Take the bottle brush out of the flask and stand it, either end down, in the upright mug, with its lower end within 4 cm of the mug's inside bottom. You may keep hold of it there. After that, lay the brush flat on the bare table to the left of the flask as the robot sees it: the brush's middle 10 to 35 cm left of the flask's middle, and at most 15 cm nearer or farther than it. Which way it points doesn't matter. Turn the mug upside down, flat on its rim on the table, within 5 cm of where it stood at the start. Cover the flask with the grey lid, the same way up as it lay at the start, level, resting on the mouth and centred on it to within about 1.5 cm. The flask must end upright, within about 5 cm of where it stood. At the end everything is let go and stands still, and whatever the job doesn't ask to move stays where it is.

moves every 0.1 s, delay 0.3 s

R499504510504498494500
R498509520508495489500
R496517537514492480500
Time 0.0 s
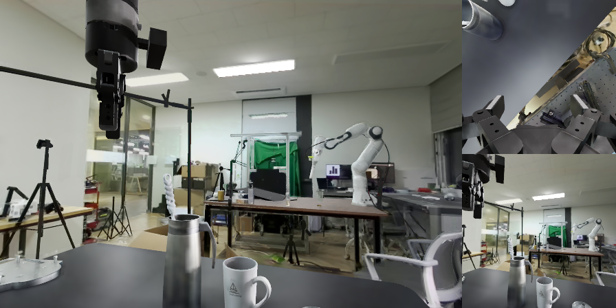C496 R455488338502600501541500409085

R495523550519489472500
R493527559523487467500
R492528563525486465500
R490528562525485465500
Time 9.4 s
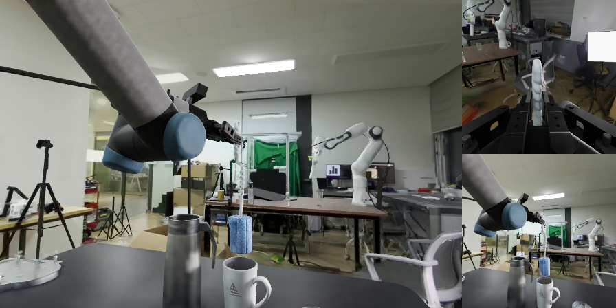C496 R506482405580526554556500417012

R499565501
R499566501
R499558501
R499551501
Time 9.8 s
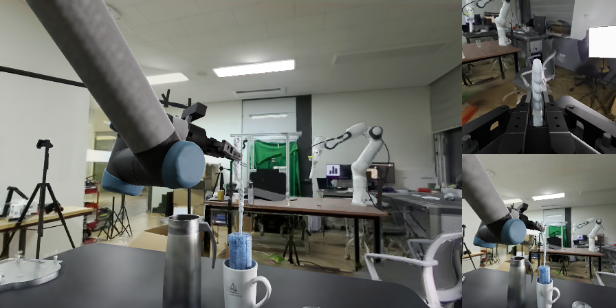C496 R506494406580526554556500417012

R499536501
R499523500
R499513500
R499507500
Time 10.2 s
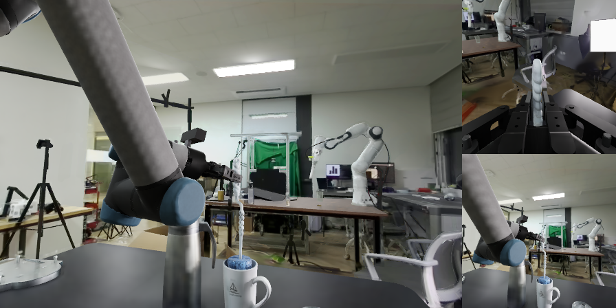C496 R506507406580526554556500417012

R499504500
R499502501
hold
hold
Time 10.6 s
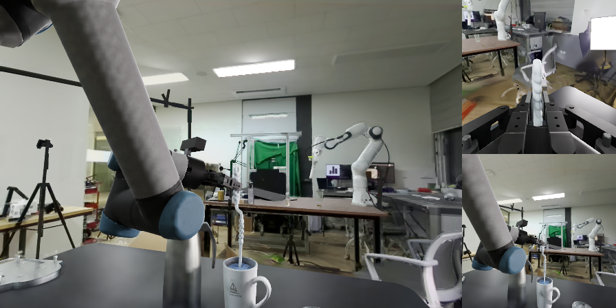C496 R506510406580526554556500417012

hold
hold
hold
hold
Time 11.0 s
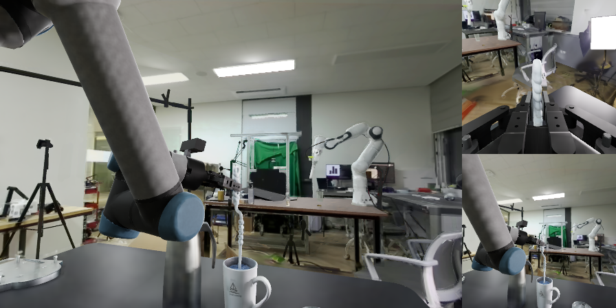C496 R506511406580526554556500417012

R500488500
R500476500
R500453500
R500433500
R500411500
R500396499
R500385499
R500379499
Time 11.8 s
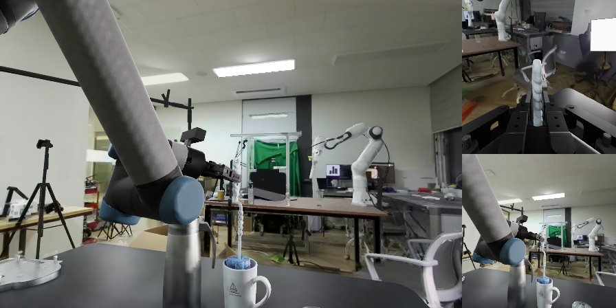C496 R506500406580527554556500417012

R495386501497498503490
R491394504494497507490
R482420509486494514490
R474444514480491521490
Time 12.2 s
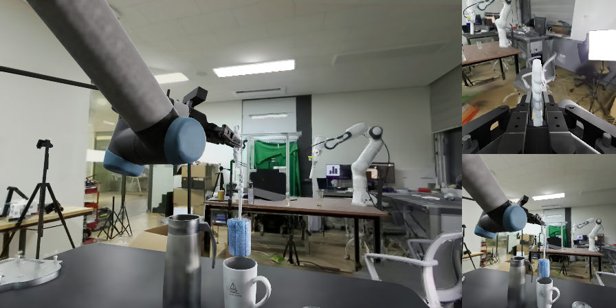C496 R506474407580527554556500417012

R466473519474489528490
R460496522469487533490
R455512525466485536490
R452522526464485539490
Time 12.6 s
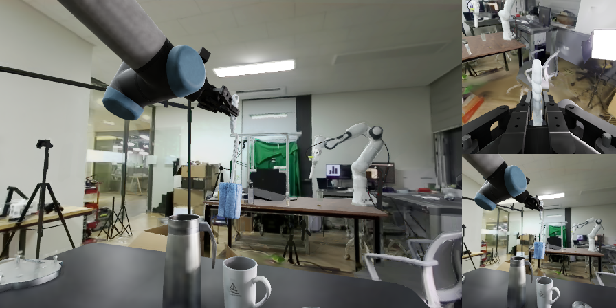C496 R502457410573544553560497420012

R446533530462484540490
R441542533461483540490
R434553538462484537490
R429562542463484534490
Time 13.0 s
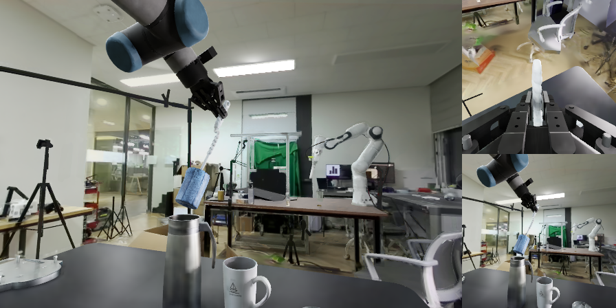C496 R492461417548576543571495430012

R426570545468485527490
R425576547472486522490
R425580548476488517490
R426583548478489514490
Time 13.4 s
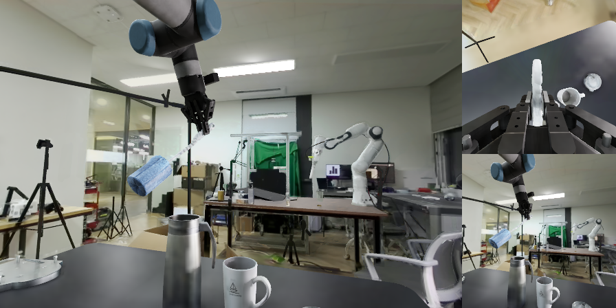C496 R477474427517597519581498441012

R430587546481490512490
R434591544482490511490
R442598539484491510490
R449603535486492509490
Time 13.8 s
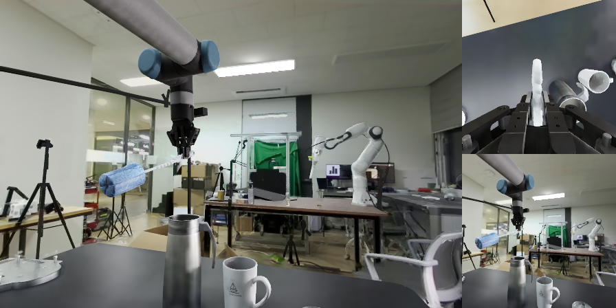C496 R457497439501600498587499451012

R459609528488494507490
R467613522490496506490
R477617515492497504490
R485619510494498503490
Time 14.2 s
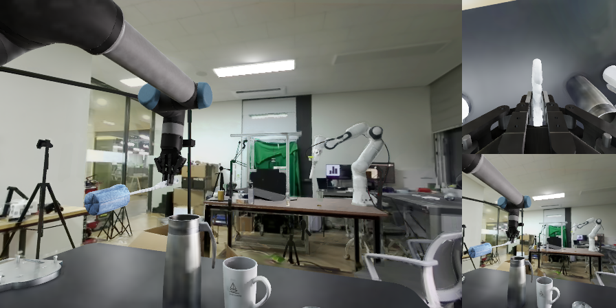C496 R445518447494599487590500457012

R492620505495499503490
R495619502495499502490
R498607500496500502490
R499595499497500502490
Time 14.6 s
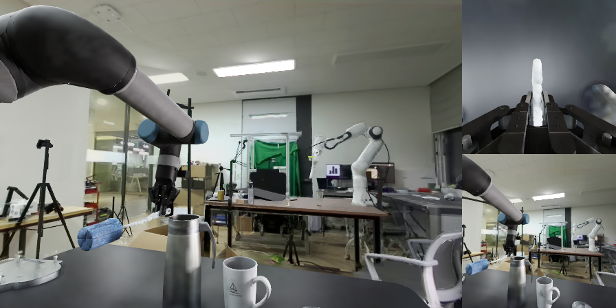C496 R440545451492598481591500459012

R499576498
R499560498
R500546498
R500538498
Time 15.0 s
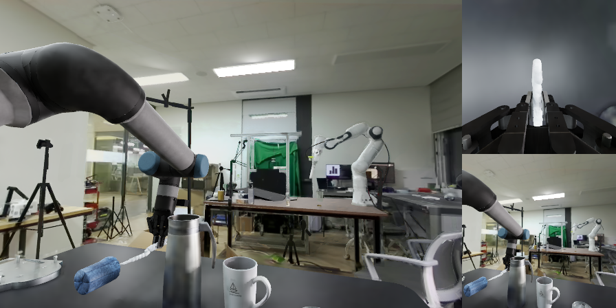C496 R439572451490597477591500459012

R501526499
R501518499
R501511499499500500533
R501506499499500500533
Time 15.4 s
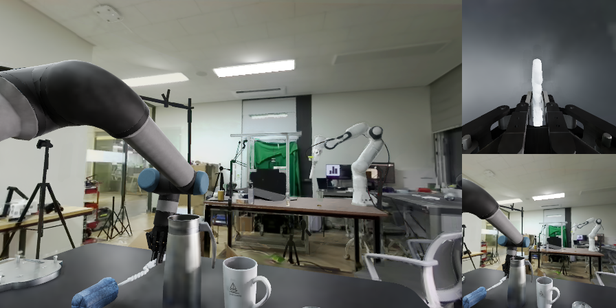C496 R439581451490597477591500459012

R501504499499500500533
R501502499500500500533
R501501500500500500525
R501500500500500500510
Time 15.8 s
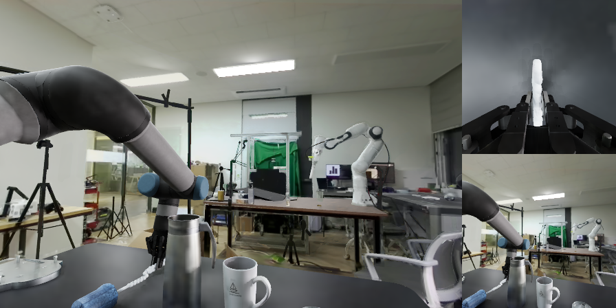C496 R439583451490597476591500459028

hold
hold
hold
hold
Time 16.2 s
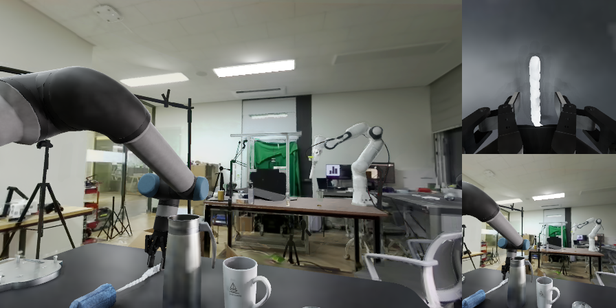C496 R439583451490597476591500459045

hold
hold
hold
hold
